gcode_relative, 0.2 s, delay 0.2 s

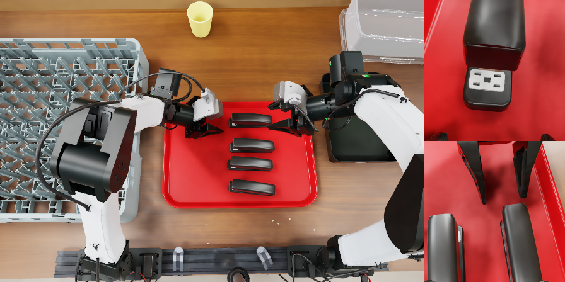R 332 -121 136, 9 77 -63, 99 -14 -3, 52. L 361 9 25, 0 -83 -55, -100 -5 8, 47. Camera 64 30 785, 31 0 -95, -2 -100 0

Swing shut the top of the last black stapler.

T1 G91 G1 X-6.5 Y-6.9 Z2.1 A-0.2 B0.4 C-0.4 S51.5
T2 G91 G1 X-3.7 Y3.7 Z4.4 A0.6 B1.1 C0.1 S48.4
